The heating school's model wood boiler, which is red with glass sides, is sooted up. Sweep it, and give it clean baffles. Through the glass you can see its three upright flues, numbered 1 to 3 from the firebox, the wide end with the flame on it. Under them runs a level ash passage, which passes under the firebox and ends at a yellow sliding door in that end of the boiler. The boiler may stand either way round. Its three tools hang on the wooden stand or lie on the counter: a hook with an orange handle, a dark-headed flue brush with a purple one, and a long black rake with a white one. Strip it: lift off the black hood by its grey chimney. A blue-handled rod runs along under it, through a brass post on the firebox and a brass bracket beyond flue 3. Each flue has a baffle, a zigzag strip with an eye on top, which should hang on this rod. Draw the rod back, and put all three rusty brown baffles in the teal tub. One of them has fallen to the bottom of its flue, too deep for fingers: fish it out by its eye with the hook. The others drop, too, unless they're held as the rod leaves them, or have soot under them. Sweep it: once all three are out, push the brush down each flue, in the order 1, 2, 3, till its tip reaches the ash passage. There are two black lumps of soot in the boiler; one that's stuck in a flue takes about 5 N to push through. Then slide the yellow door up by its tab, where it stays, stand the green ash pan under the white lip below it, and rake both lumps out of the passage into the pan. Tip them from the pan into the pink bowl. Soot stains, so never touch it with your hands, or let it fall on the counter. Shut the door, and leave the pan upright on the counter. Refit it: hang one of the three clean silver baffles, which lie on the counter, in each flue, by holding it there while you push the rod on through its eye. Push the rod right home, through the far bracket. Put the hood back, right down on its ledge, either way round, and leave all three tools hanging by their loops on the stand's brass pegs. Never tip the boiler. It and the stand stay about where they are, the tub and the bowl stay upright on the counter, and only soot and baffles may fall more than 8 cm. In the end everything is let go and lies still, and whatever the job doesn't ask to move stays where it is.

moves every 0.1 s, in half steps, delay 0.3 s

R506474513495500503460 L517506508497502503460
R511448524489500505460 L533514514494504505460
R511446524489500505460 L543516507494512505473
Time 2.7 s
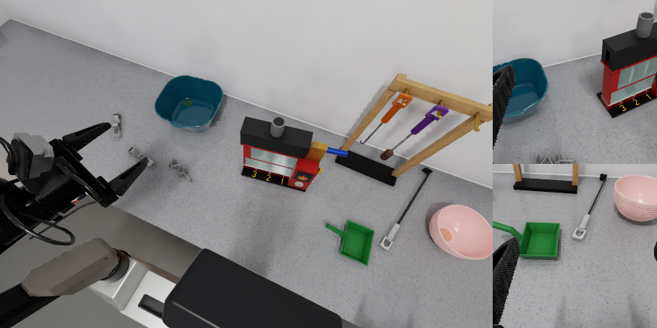C565 R579630218539511592592500461100 L448586301563513576576507436099

R512450530489498505474 L544520510492512506492
R515450537485498507486 L546520519493508508500
R512464530489498505500 L535516515494504507500
R514466535491500504500 L539520513492506506500
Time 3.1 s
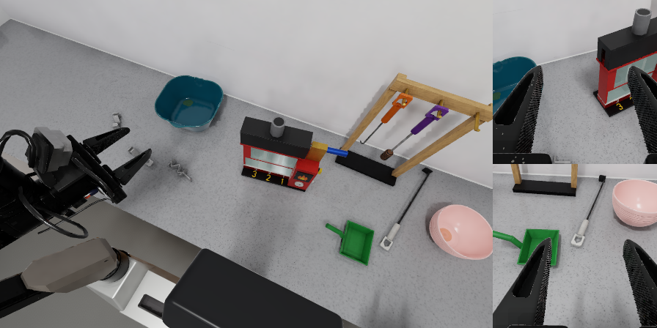C565 R581621222539517591592500461049 L453587303565517574574507434060

R518462544489498505500 L545522517491508509500
R519470533490502502500 L533514515494506505500
R516478535490500502500 L538520516493506508500
R517480541488498503500 L544522519493506508500
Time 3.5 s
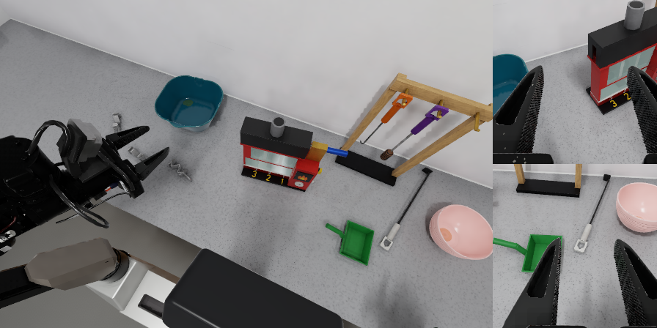C565 R584614229537525590592500462040 L460590306567522571572507430059

R517476556489496505500 L552522522491508509500
R521478554489498505500 L556528525490508511500
R517480556488496503500 L556528525490508511500
R517480556490496502500 L557532522490508511500
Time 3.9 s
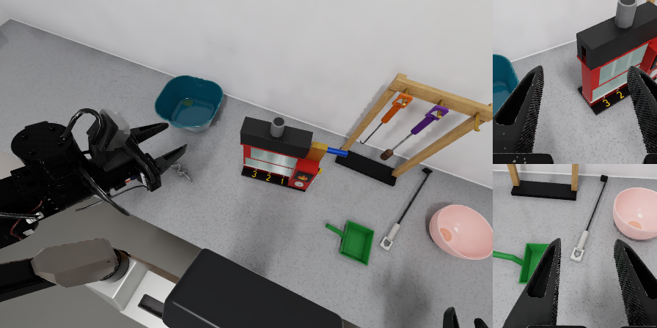C565 R588608237537532587592500461040 L468593309569528567568507427059

R502494556493484494500 L557532522490508511500
R487506559497474484500 L557530522490508511500
R478516557498470481500 L555530523490508511500
R473524556498466481500 L555530523490508511500
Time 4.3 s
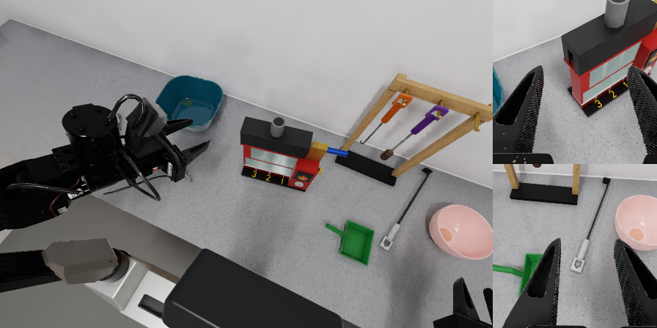C565 R591604248534538586593498464040 L478597313571535561564506423059

R473526556498466481500 L556532525490508511500
R474526554498466481500 L557532524492508510500
R474524554498466481500 L555532523490508511500
R476524553498468481500 L556532521490508511500
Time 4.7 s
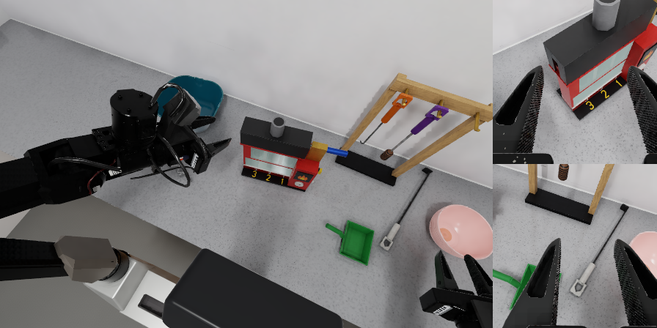C565 R587606259520534592597484484040 L488601317572543555559504419059

R474524554498468481500 L555530523492508510500
R473522556500466480500 L557532522489508509500
R473520556500466480500 L556534525489508509500
R475520556500466480500 L556532525490508511500
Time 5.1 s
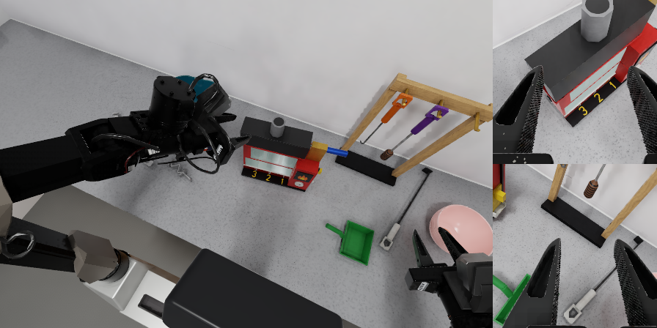C565 R582610270504533594595469507040 L499605321572550548554503416059

R475518556500466480500 L533526515495504509500
R475518556500468480500 L516516506
R473518556500468480500 L502508499
R473520556500466480500 L500502500
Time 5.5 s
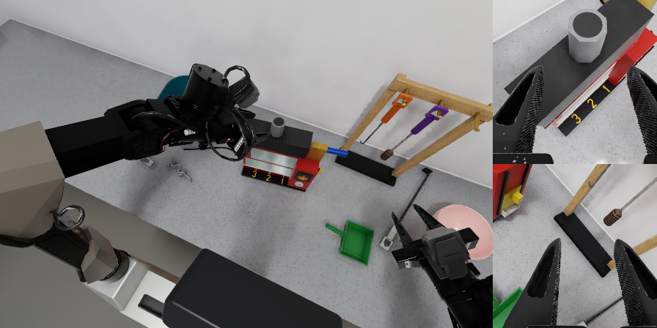C565 R577614281486534593585455529040 L509609325572556541550500413059

R473520556500466480500 L498500501
R475520556498466481500
R472518555498466481500
R475516556500468480500
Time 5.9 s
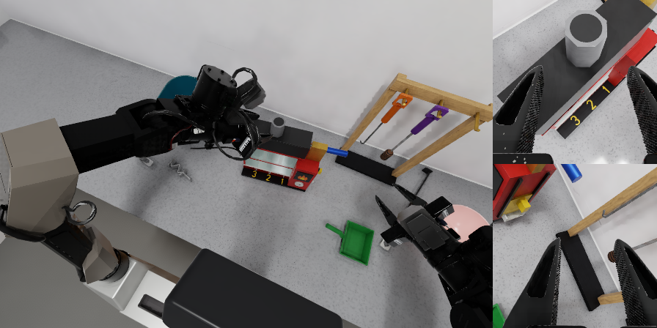C565 R572617292470537588567443547040 L510611326571557540549500413059

R483508534499480489500
R486508531500482491500
R481508531501478488500
R481506535501480488500
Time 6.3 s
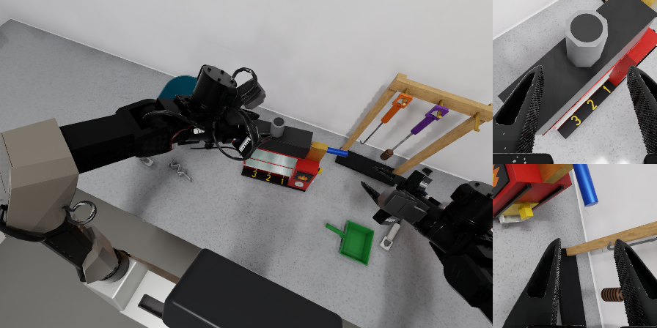C565 R568621302458543580547435560040 L510611326571557541549501413059

R488508521497488495500
R490502516500490496500
R490502516501488493500
R488502517502488495500
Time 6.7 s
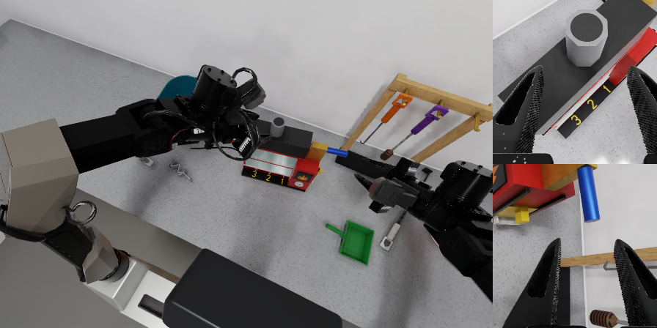C565 R565623308452546574535432565040 L510611326571557541549501413059

R489506514500490496500
R491506513498490496500
R489502514498490496500
R489502514500490496500
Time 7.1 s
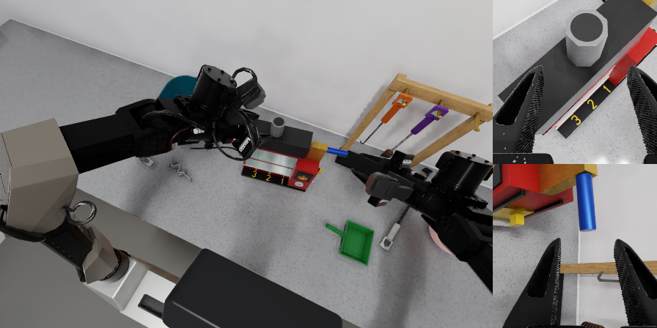C565 R564624311449548572527430566040 L510611326571557541549501413059

R491502509501492497500
R495502503
R496500500
R497498499
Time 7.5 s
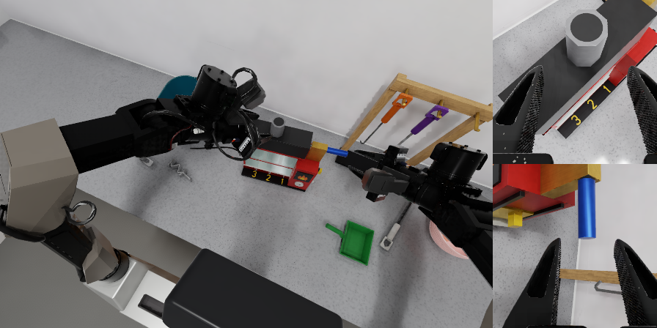C565 R563625313447550568521430568040 L510611326571557541549501413059

R497498497
R497500497
hold
hold
R489506509500500500490 L514510507498500501490
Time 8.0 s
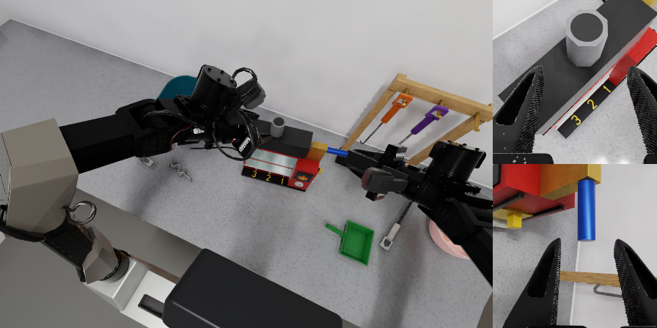C565 R563625314446550568520429568040 L510611326571557541549501413059

R481514520499500498490 L528522513498500501490
R484514518499500498494 L523520511500500500494
R488514517 L524526509
R489512518 L527522510
R487510519 L527520510
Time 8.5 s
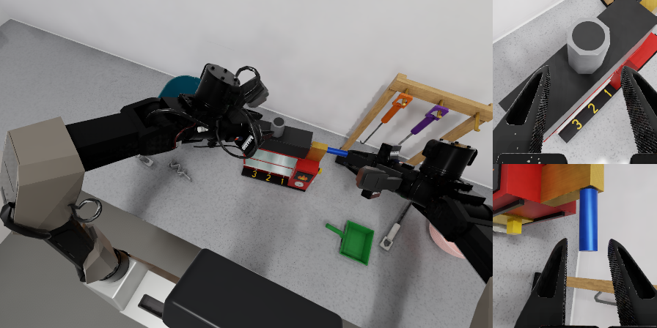C565 R560626315445550567519430568031 L512612327571557541549501413050

R492508512 L518516505
R494506511 L515514504
R494506511 L515510504
R492506510 L518510505
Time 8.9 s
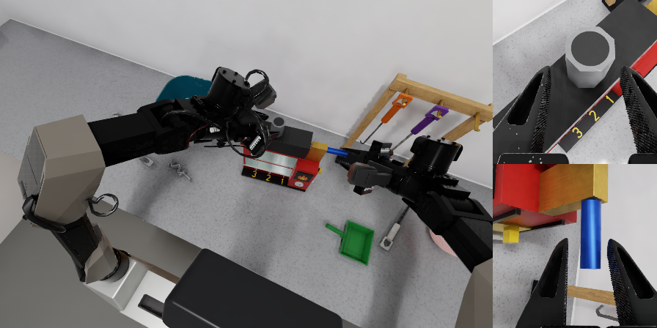C565 R558628318445550567519430568030 L515615329571557541549501413049

R493508510 L518512505
R494506511 L518512505
R494506511 L518512505
R497504508500502500470 L512508501498502501460
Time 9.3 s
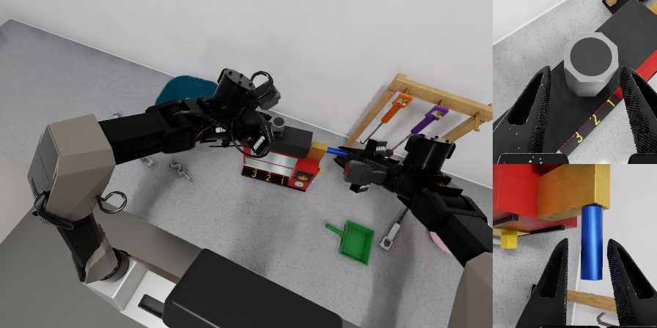C565 R556629320446550567519430568030 L517617330571557541549501413049

R500502504500502500470 L506504499498502501460
R501500502500500500484 L504502500499500498466
R500502500498500501486 L504502500499500498470
R500502500498500501486 L502502499500500500470
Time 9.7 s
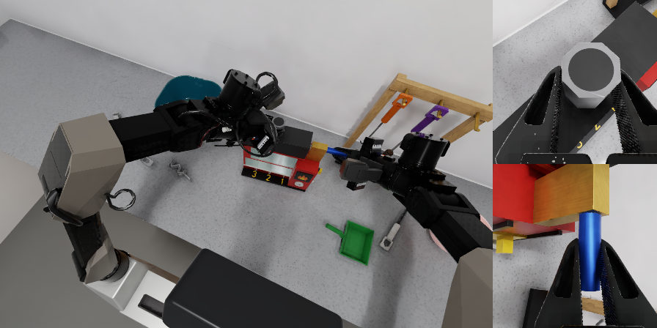C565 R555630322446550568519429568015 L519618331571558541549501413033

R500504500500500500486 L502502499500500500470
R500502500
hold
hold
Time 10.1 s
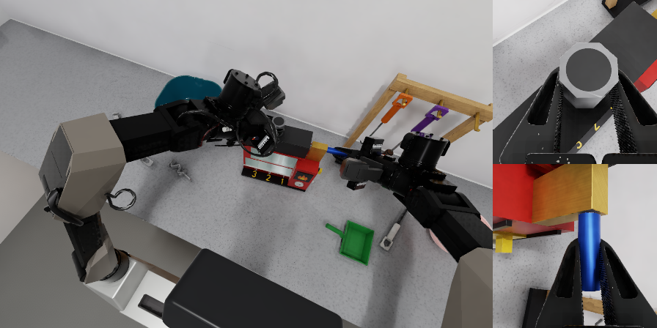C565 R555630322446550568519429568015 L520618331571557541549501413032

hold
L502484499
L500466500
L500442500
L501426502
L499412494504500494490
L497412484504500494490
L492440464
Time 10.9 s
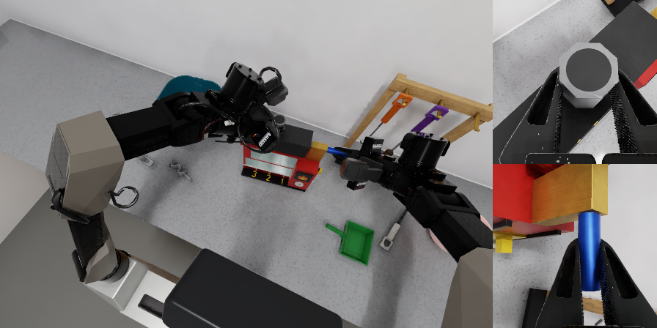C565 R555630322446550568519429568015 L520614331569561539549500413032

L488462450505502496490
L481488440
L480496441
L480508447
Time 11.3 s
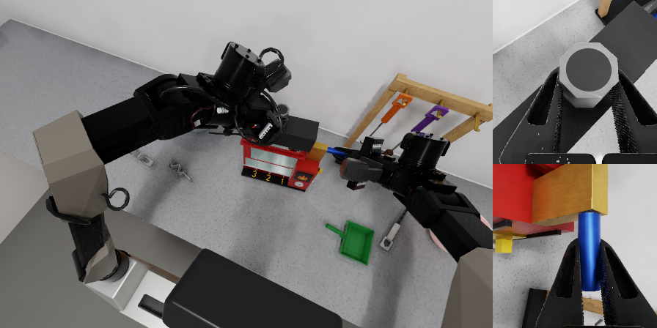C565 R555630322446550568519429568015 L519603327570560540549501413032

L481518454
L481528463
L482534466
L485536472
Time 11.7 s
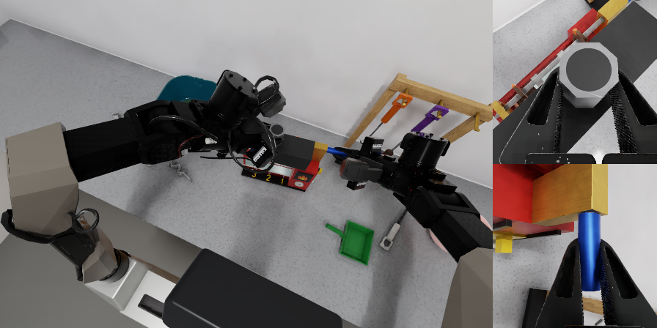C565 R555630322446550568519429568015 L516608317570560539549501413032

L486538475
L488540479
L489544481
L492546482
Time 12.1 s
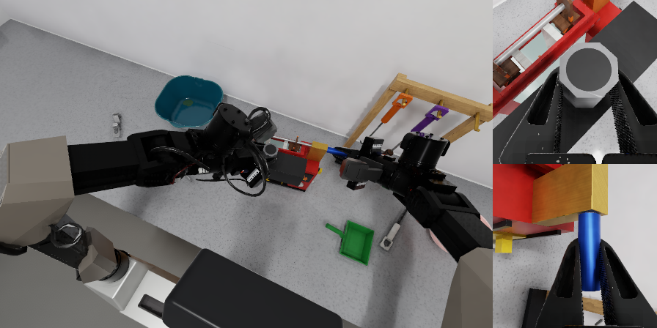C565 R555630322446550568519429568015 L514618311570559539548501412032

L492548482
L494548483
L495552485
L498554486
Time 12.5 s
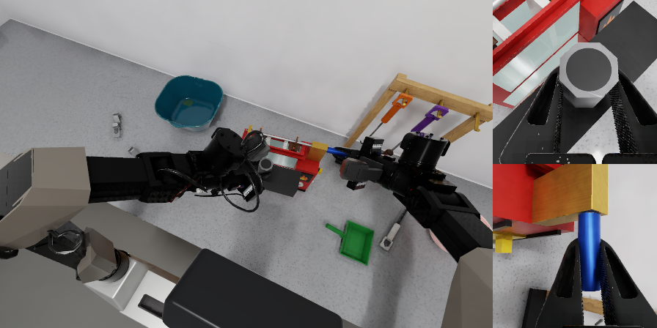C565 R555630322446550568519429568015 L512628307571559539548501412032

L499556487
L500558487
L502558486
L502560486
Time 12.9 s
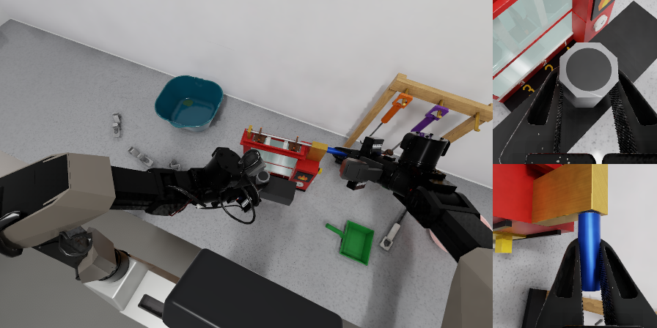C565 R555630322446550568519429568015 L511639304571558540548501412032

L503556488
L501538493
L500530496
L502524499
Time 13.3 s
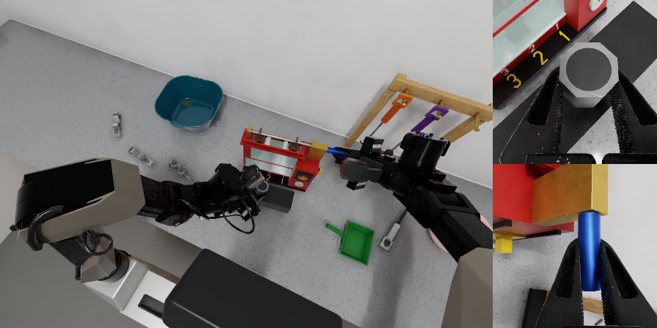C565 R555630322446550568519429568015 L511650301571558540548501412032

L501524497
L501522497
L502512499
L503508501
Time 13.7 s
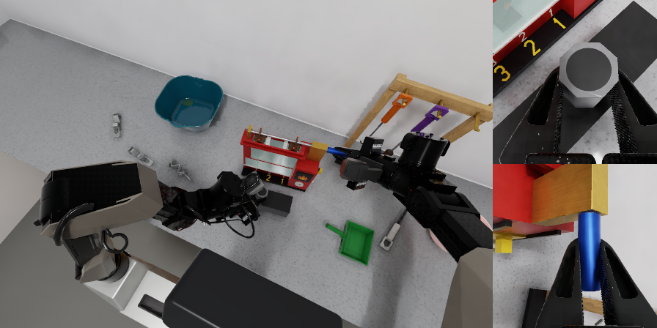C565 R555630322446550568519429568015 L511657300571558539548501412032

L503506503
L502508504
L501510502
L501508502
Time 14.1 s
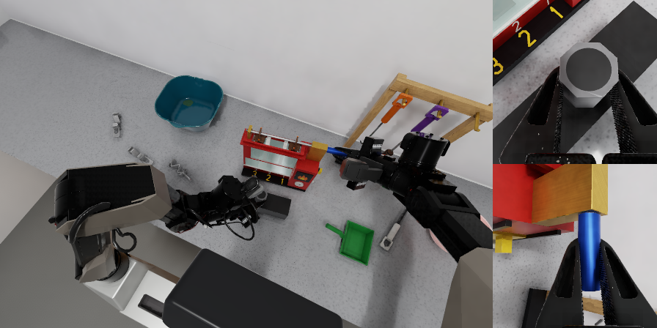C565 R555630322446550568519429568015 L511661300571559539548501412032

L499506503
hold
L499502503500498500523
L499502503500498500523
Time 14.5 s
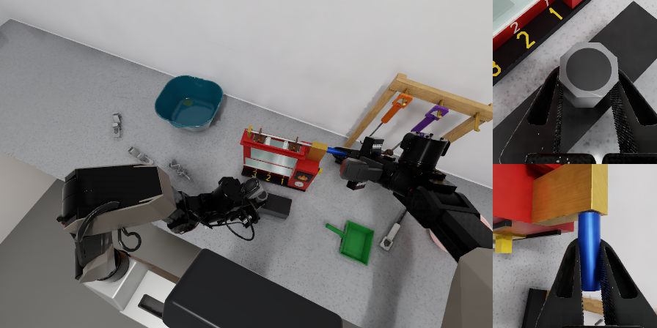C565 R555630322446550568519429568015 L512661300572557540548501412032

L498502501500500500519
hold
hold
hold
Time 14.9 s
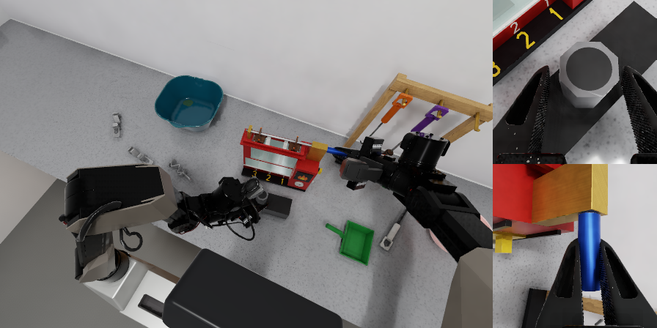C565 R555630322446550568519429568015 L512662300572557540549500413052

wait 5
L477474489
L456450476
L460416485504486494500
L477396497509474487500
L497402512512472483475
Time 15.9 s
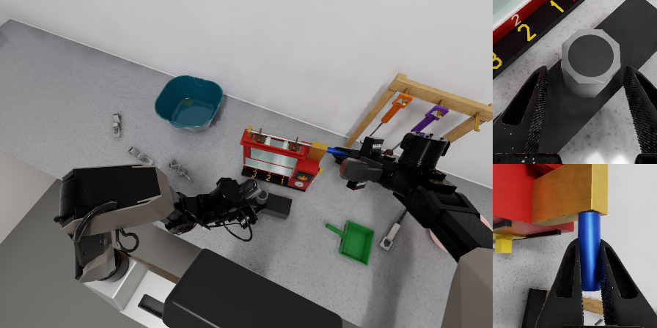C565 R555630322446550568519429568015 L509661299570559540549501413053

L508414527512472483475
L512428541513468485486
L510436546512466488500
L511442548510466489500
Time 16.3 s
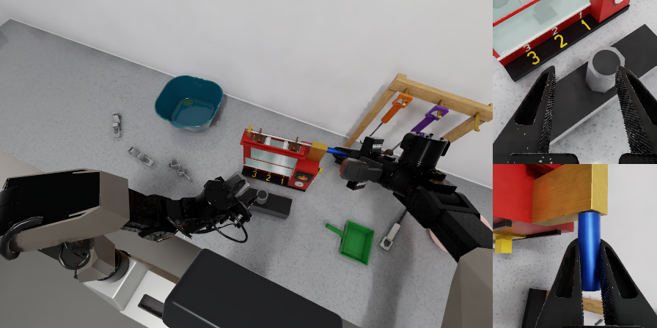C565 R555630322446550568519429568015 L503646301564552556565503424037

L511444548509466491500
L512446550507464492500
L511446552507464492500
L512448554508464494500
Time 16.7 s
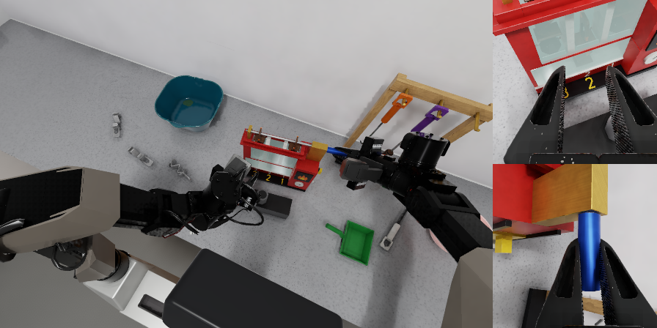C565 R555630322446550568519429568015 L504633311551543575582503443029

L512450556508462494500
L510472535505478497500
L508494514502494499500
L502504504
